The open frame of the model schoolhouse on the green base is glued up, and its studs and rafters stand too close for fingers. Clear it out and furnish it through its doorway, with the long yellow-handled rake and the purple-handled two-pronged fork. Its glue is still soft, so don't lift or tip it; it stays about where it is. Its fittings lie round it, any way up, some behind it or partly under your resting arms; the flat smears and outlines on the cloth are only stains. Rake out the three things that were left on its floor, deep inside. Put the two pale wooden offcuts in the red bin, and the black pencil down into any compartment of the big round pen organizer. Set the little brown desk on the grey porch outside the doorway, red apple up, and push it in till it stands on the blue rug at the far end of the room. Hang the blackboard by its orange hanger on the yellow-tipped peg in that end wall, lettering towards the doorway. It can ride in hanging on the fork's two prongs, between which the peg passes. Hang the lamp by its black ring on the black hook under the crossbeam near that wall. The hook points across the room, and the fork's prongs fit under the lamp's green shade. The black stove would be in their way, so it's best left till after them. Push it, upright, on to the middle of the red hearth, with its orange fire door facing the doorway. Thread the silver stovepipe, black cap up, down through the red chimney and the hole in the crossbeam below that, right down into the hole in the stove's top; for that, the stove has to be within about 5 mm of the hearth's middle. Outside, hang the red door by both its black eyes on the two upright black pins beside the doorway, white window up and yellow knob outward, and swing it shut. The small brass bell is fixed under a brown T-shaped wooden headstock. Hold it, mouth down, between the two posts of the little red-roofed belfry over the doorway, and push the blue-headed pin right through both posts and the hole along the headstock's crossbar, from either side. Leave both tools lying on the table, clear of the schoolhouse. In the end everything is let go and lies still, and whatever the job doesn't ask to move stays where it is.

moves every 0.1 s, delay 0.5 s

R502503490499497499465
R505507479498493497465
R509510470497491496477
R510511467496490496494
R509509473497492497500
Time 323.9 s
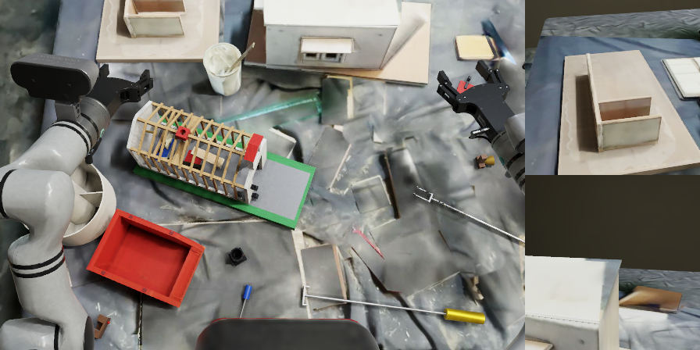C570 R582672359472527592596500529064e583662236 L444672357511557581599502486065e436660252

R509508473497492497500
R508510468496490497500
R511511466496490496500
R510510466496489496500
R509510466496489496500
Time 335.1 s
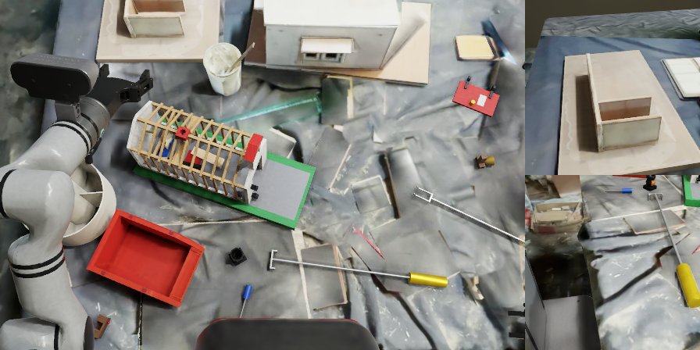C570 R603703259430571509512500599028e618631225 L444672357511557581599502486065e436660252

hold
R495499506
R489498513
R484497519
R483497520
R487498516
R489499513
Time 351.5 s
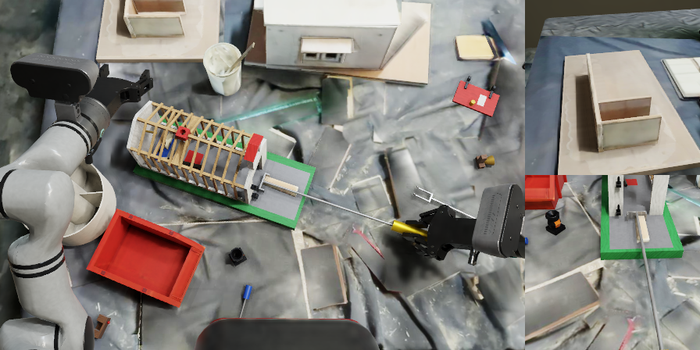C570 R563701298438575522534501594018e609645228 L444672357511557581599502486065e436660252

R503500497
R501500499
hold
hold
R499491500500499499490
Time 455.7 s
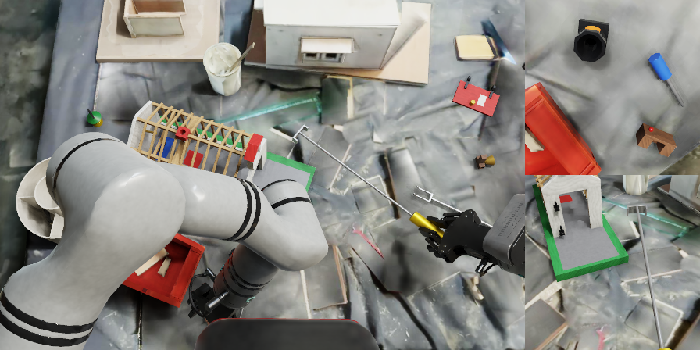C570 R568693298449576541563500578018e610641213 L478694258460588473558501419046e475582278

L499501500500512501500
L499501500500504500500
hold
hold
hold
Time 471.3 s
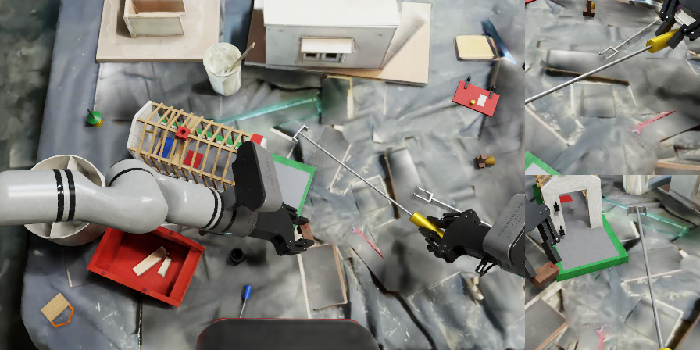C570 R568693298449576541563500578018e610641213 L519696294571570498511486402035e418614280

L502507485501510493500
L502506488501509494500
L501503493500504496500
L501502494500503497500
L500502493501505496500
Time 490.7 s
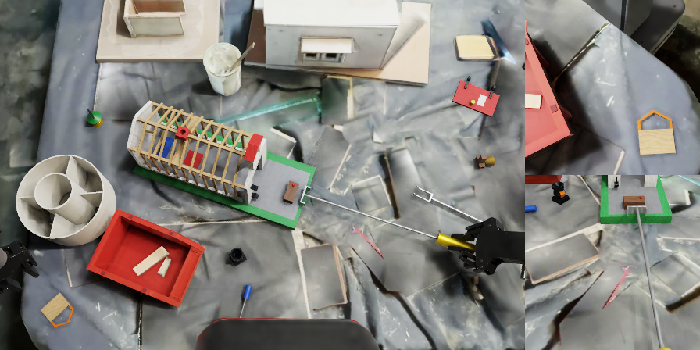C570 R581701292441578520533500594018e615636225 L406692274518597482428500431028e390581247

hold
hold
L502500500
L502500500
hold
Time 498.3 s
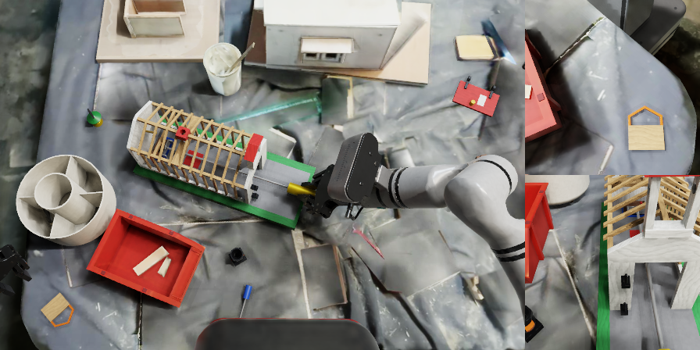C570 R518700314441578520533500594018e594650254 L403693274518597482430500429028e390581247

R534495489 L515521483
R525497492 L510514487
R525500492 L508512491
R531499489 L507515492
R532501489 L508514490
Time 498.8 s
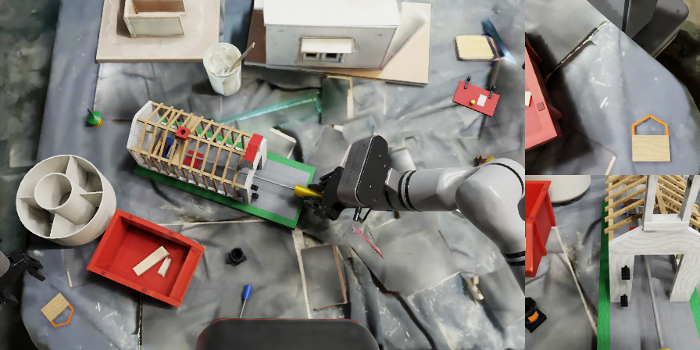C570 R526699312440577520532500595018e598649250 L408698270519597482430500428052e390582247

R530501489 L505513493
R533501488 L503513495
R531501490 L502512496
R531501489 L501506497
R531500489 L500502498
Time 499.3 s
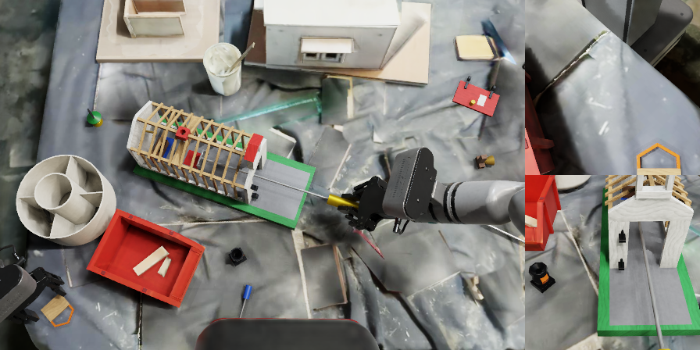C570 R538698308440578521533500594018e604646243 L412704266519596482430500428052e389585247

R529501489
R517500493
R514501494
R515500495
R515500495
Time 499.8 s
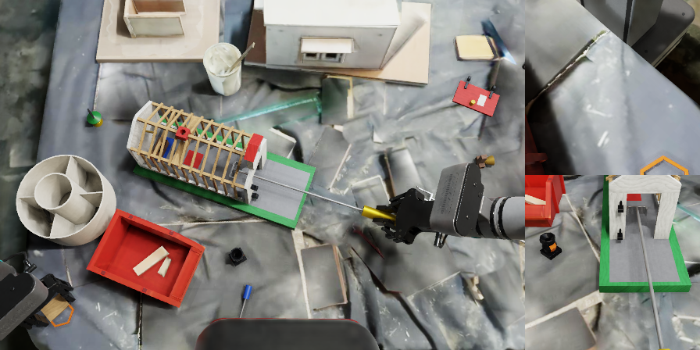C570 R553698302440578521532500595018e609643235 L414708265519596482430500428052e389587248

R512500495
R510500496
R509500496
R508500497
R508500497
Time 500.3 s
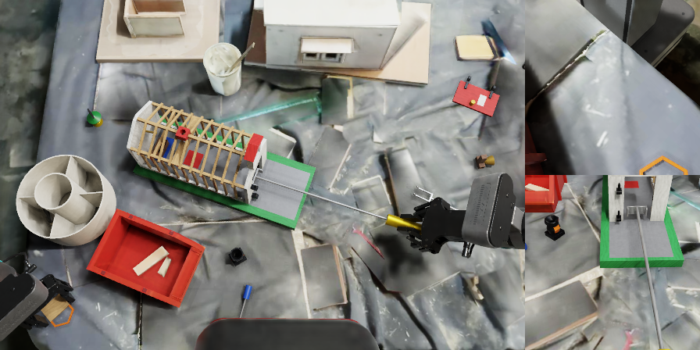C570 R561698300440578521533500594018e612641231 L414708264519596482430500428052e389587248

R508500497
R506500497
R503500498
hold
hold
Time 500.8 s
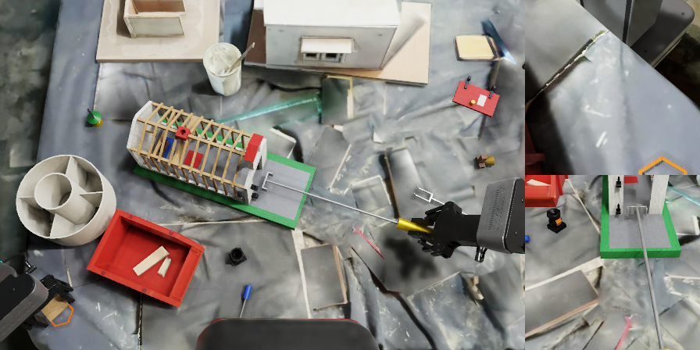C570 R565698298440578521533500594018e613640229 L414708264519596482430500428052e389587248

hold
L500501500
L500502500
L500503500
L500504500
L500504500
L500504500
L500500500
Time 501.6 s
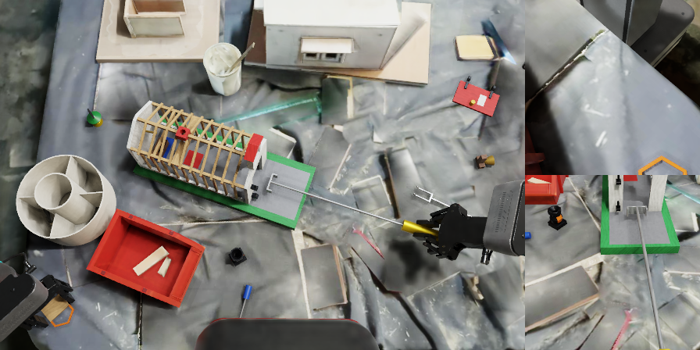C570 R567698297441578521533500594018e613640228 L413709264519596482430500428052e389588248

hold
L500499500
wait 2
L500500500500500500460
L500500500500500500460
L500500500500500500461
L500500500500500500461
L500500500500500500461
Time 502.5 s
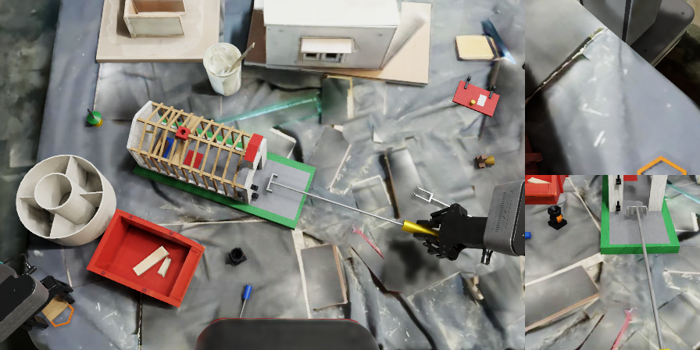C570 R567698297441578521533500594018e613640228 L413709264519596482430500428046e388588248

hold
hold
hold
hold
R504501490500498501490 L501489501
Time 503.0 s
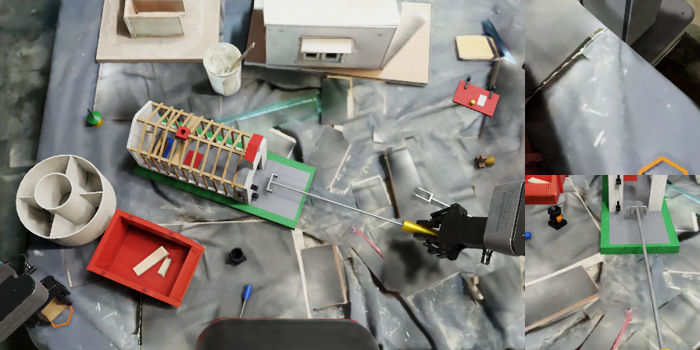C570 R567698297441578521533500594018e613639227 L413709264519596482430500428040e389586248

R507502480500495501490 L502477501
R510503472499493501490 L509470506501498500490
R511502470500492501490 L516470508501497501490
R510502474500494501490 L516474508
R510503473499494501490 L521479508501498500490
R511503470499493501490 L528482508500496500490
R512503468499492501490 L533482509500497500490
R507502480500495501490 L521489507
R506501482500496501490 L521492506501500500490
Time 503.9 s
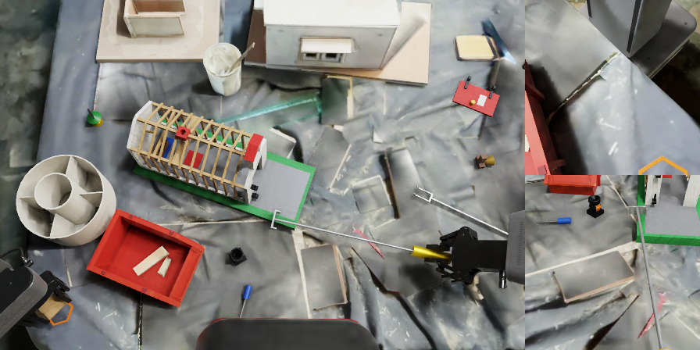C570 R571699283437576513519500598018e614638221 L420696265519597482433499426040e391579247

R508501478500494501490 L529492505500497501490
R510503473499494500490 L536490507500498500490
R506502483499496500490 L524493506
R504504489 L524495504500500499490
R503507490500497501490 L531494504500497500490
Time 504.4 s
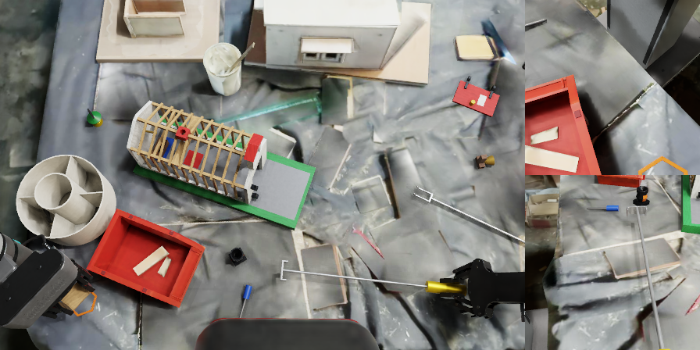C570 R575700272434575506508499600018e615636217 L431690268519597483438498421040e394575249

R503510488500497501490 L538493506500498499490e516496522
R501507493 L525495505e513496515
R500507497 L525497505500499500490
R499510499 L531498505500496500490
R499512499 L538498506501498499490
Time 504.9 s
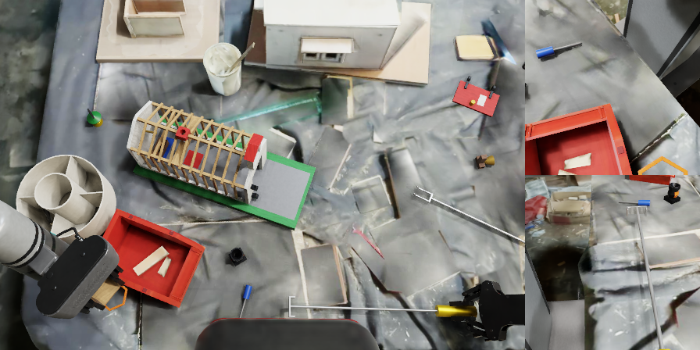C570 R579703262433575500500500600018e615635214 L448686270520596483444497417040e398575257

R499508500 L524499503
R499503501 L525502503500499500490
L531504505500496500490
L538504507500498499490
L524503504
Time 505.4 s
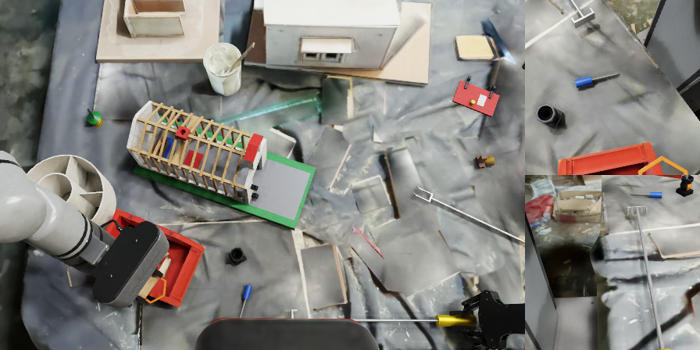C570 R580707261433575500500500600018e614636214 L462684273522596485449498414040e406575266

L523507504501499500490
L529511506501497500490
L536512506501498499490
L523508503
L521510503500499500490
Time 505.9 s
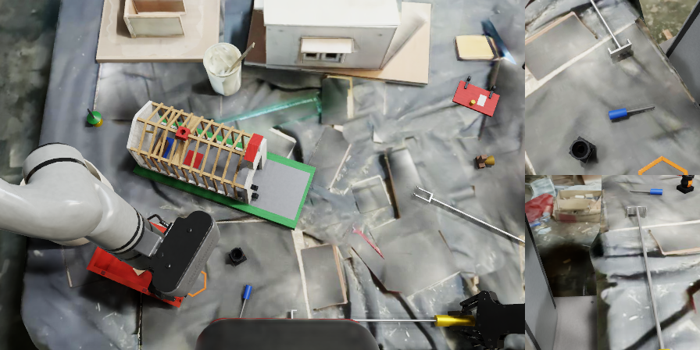C570 R580707261433574500500500600018e614637214 L476686275523596486454498411040e416577275

L527515506500497500490
L533518505501497500490
L521512502e526505508
L521511502501500500490
L526514506500497500490
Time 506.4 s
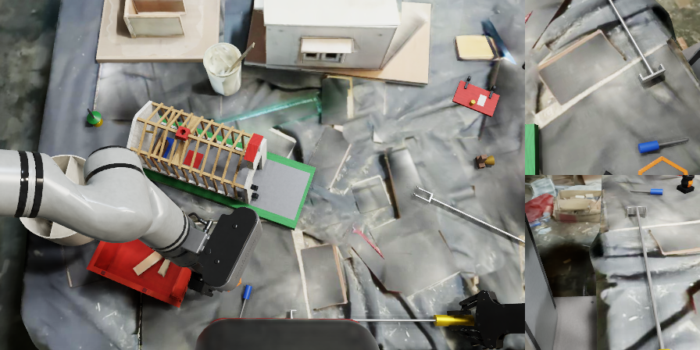C570 R579707261433574500499500600018e614637214 L488691278524596488459498409040e426580281

L528515504500498499490
L517511501
L511511500501500500490
L510512502
L511511501500500500490
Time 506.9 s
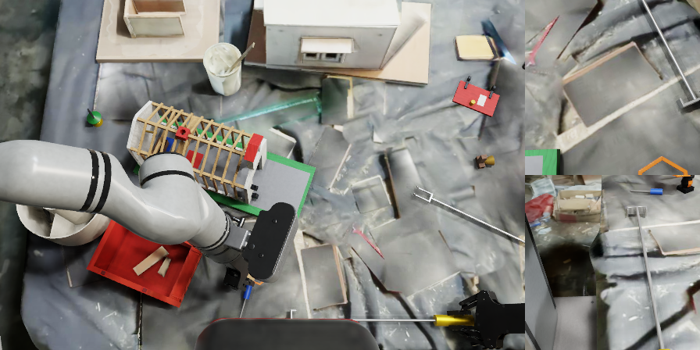C570 R579707261433574500499500600018e614637214 L501698281525596490464500407040e439584286

L509509501
L505506500
L501506499
L500507499
L500508500
